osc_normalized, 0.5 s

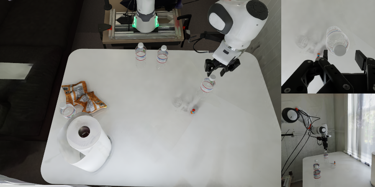R 546 308 222, 0 0 -100, 0 100 0, 57. Camera 1000 -37 924, -45 0 -89, 1 100 0

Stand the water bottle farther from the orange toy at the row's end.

[0.002, 0.006, -0.170, 0.000, 0.000, 0.000, -0.30]
